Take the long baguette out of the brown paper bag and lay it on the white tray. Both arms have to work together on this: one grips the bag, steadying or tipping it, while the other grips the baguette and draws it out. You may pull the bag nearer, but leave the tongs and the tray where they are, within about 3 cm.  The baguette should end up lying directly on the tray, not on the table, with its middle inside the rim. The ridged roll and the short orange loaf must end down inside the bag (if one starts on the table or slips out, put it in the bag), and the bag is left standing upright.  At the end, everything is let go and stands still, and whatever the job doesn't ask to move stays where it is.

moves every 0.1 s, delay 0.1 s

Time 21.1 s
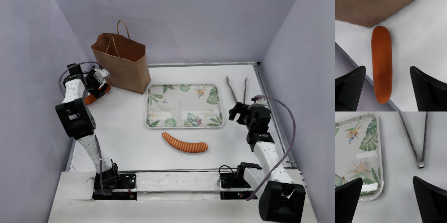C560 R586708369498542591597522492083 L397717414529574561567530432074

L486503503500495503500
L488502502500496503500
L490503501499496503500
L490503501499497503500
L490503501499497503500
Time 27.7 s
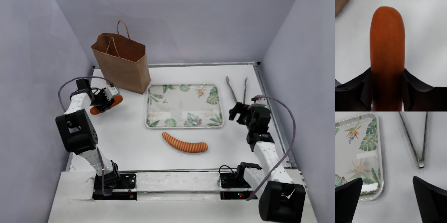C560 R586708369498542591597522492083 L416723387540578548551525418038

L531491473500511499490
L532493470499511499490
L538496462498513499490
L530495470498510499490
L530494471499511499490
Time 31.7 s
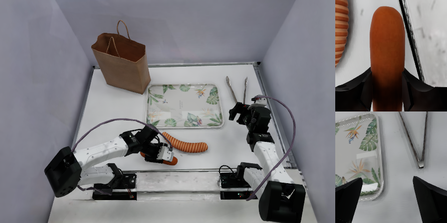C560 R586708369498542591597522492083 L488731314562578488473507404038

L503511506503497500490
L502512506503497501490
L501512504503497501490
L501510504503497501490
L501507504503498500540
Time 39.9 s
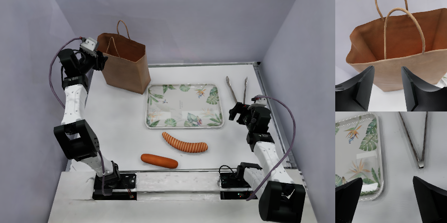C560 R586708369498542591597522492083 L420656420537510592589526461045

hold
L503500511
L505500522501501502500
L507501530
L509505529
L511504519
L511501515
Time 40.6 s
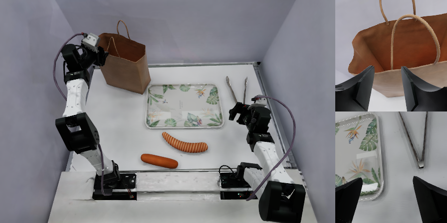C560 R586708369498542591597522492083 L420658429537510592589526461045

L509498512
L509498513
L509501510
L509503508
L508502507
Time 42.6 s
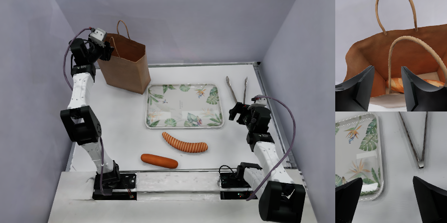C560 R586708369498542591597522492083 L424658437538510592588527461045

hold
hold
L499500500501500501460
L499500500501500500460
L499500500501500500466
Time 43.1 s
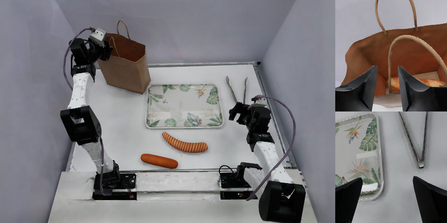C560 R586708369498542591597522492083 L424658437538510592588528461005

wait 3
L498483495
L497467491
L493462477501499500497
L491460465502498500497
L492471465
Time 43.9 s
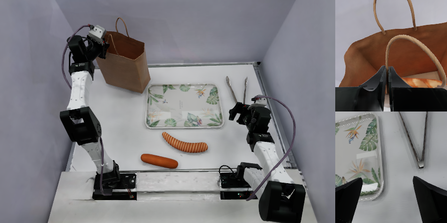C560 R586708369498542591597522492083 L424653435537511592588527461004

L490475455502498500497
L491476451503498501497
L491482448503499501497
L491481446504499501497
L491481446505499501497
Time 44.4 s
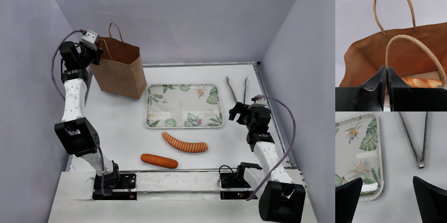C560 R586708369498542591597522492083 L418652420532513594590526466004

L492483448505500501497
L493483448505500501497
L493483449505500502497
L494486451504500502497
L496492455504501502497
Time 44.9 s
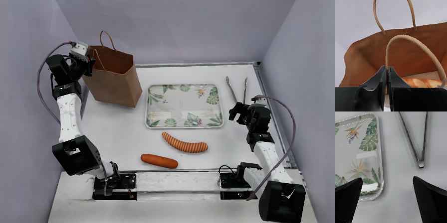C560 R586708369498542591597522492083 L412650403527512596592526471004

L498499460503501501497
L501503471
L504507483502503501497
L505506491503503501497
L505507493503503501497
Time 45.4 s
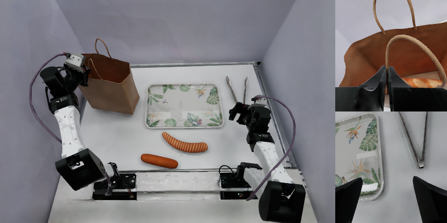C560 R586708369498542591597522492083 L411654394526513596593525472004

L504500494504503502497
L504495494505503502497
L503497494505502502497
L503499494505502502497
L503501494504502502497
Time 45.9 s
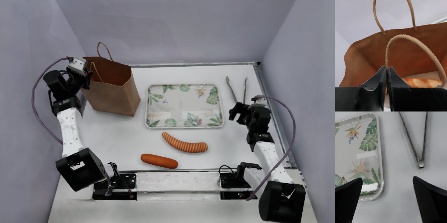C560 R586708369498542591597522492083 L411657394527511596592526471004

L502503495503502501497
L502504495
L502503495
L502501494
L501501494
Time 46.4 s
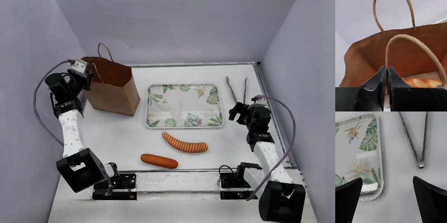C560 R586708369498542591597522492083 L411658394527509596591528471005

L501501494
L501501495
L501501495
L501501495
L501501496
L501501498
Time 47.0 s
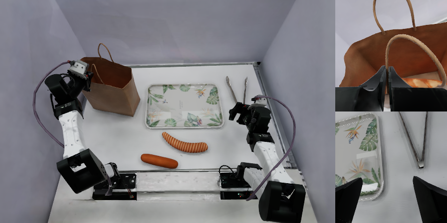C560 R586708369498542591597522492083 L411658393528509596591529471005

hold
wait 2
L501501500499500499539
L501501500499500499539
L500501500499500499533
hold
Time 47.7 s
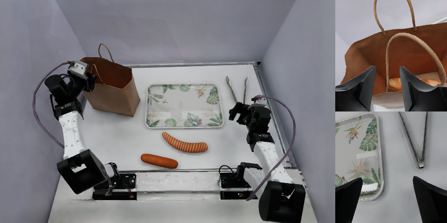C560 R586708369498542591597522492083 L412658392528509596591529470043

hold
hold
hold
L495495486
L490491473
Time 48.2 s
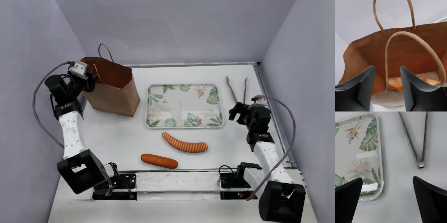C560 R586708369498542591597522492083 L411659392528510595591527470043

L490489471
L483488479
L476493490500503501500
L477500498498503500500
L472499509498502500500
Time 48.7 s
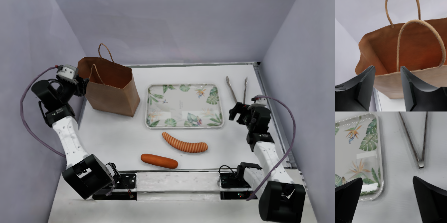C560 R586708369498542591597522492083 L401654384524508597593527474043

L474497517497503500500
L473495520498503501500
L474498523493500499500
L481503523488498497500
L490502518489498498500
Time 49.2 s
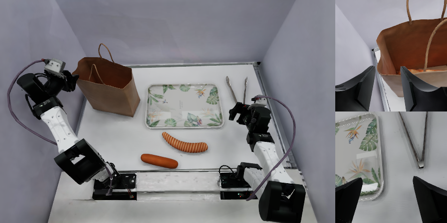C560 R586708369498542591597522492083 L391653390525513596593523472043

L492506518486496497500
L497513517484495496500
L496512520483495496500
L496514515487495497500
L496516511487495497500
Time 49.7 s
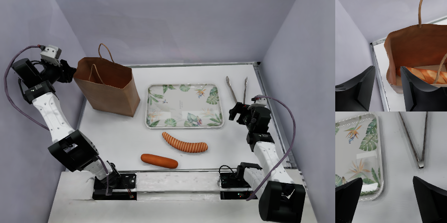C560 R586708369498542591597522492083 L389652397522525594595515474043

L497514509489496498500
L497508512490496498500
L498507513491497499500
L498509512490497498500
L498510512490497498500
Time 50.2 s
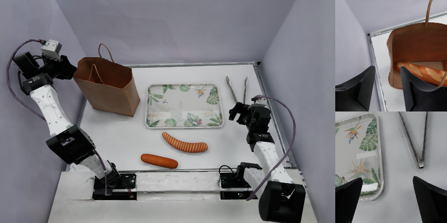C560 R586708369498542591597522492083 L388653400519534592597509477043

L499509509492498499500
L500509506494498499500
L502508504496499500500
L502504504
L502503505
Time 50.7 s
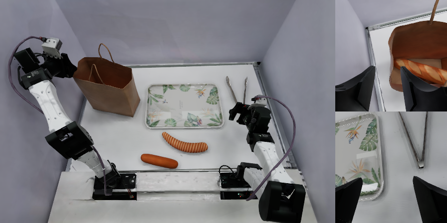C560 R586708369498542591597522492083 L387655401517540590598506479043

L501502506
L501501505
L499501504
L499501502
hold
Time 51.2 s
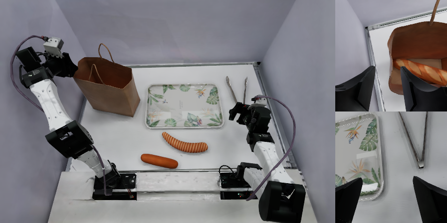C560 R586708369498542591597522492083 L388656402517541590598506479043

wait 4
L503506507
L506511515501502501500
L505511514
L503516516
L499519514
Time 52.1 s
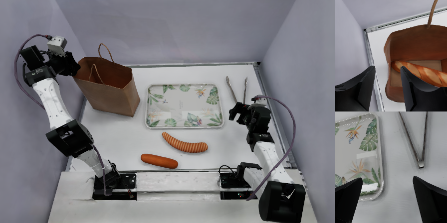C560 R586708369498542591597522492083 L390657405519541589597507476043

L498517512
L498516510
L497515508
L497515507
L498511506
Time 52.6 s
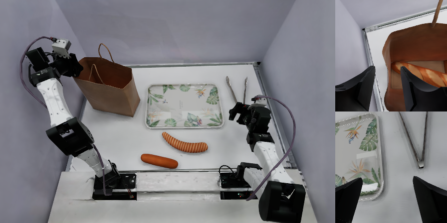C560 R586708369498542591597522492083 L390663407519541589597507476043

L499509505
L499509505
L499511505
L499511504
L499507503
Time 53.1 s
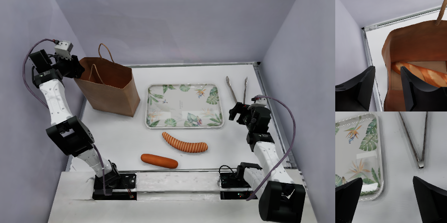C560 R586708369498542591597522492083 L390666409519541589597507476043

L499505502
L499503502
L499502501
L499502501
L500502501
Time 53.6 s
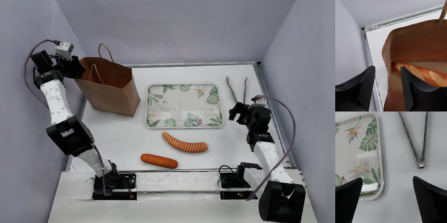C560 R586708369498542591597522492083 L390667409519541589597508476043

hold
hold
hold
L500500497
L500499497
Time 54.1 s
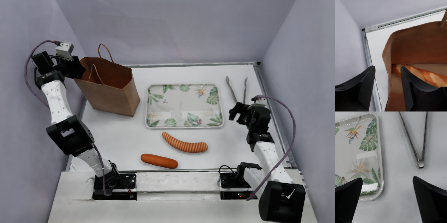C560 R586708369498542591597522492083 L390668410518540590597507477043

L500499497
L500499497
L500499497500501500460
L500499497500501500460
L500499498500501500470
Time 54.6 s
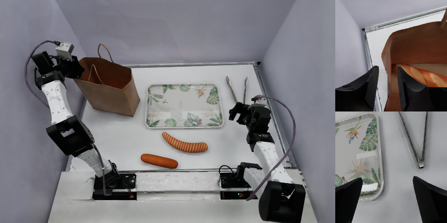C560 R586708369498542591597522492083 L390667410518540590597508477004

L502499498
L502499499
L502499499
L506485498500501501497
L511471497501501503497
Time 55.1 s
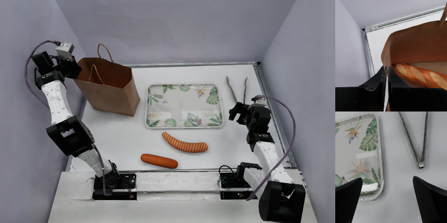C560 R586708369498542591597522492083 L390667410518540590597508477004

L515457496501501505497
R487493496503496500460 L521449498504502509497
R474486492506491500460 L527450499506504511497
R462481488508488501460 L530458497505504512497
R468488488505490501484 L522469497504502510497
